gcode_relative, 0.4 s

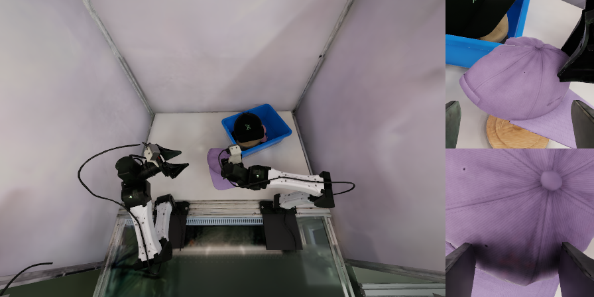R 165 -27 240, 78 33 -54, 34 -94 -7, 51. L 138 176 382, 54 -84 0, -84 -54 9, 70. Camera -171 -6 976, 51 1 -86, -1 -100 -2

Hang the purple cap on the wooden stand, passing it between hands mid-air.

T1 G91 G1 X2.9 Y-37.6 Z25.8 A2.6 B-0.3 C0.8 S51.5
T2 G91 G1 X0.0 Y0.0 Z0.0 A0.0 B0.0 C0.0 S70.4
